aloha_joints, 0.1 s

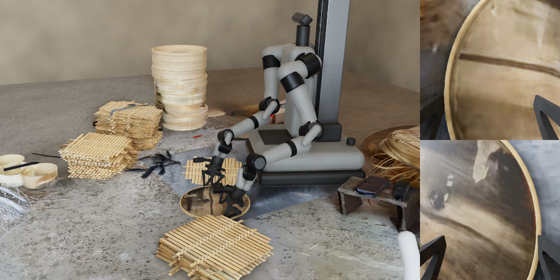R joints 12 -23 -24 -68 -2 44 2, 464 178 35, 35 47 -81, 32 -87 -36, 90. L joints 21 30 23 -98 23 51 -27, 416 400 30, 52 -18 -84, 11 -96 27, 90. Torso joints 11. Base. Camera 561 1963 908, -5 -94 -34, -100 6 0
[0.363, 0.521, 0.407, -1.712, 0.397, 0.887, -0.475, 1.00, 0.216, -0.402, -0.414, -1.190, -0.040, 0.772, 0.037, 1.00, 0.011, 0.000, 0.000, 0.000]

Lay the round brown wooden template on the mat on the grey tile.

[0.365, 0.487, 0.377, -1.734, 0.403, 0.905, -0.457, 0.99, 0.246, -0.458, -0.411, -1.160, -0.069, 0.764, 0.028, 0.99, 0.011, 0.000, 0.000, 0.000]
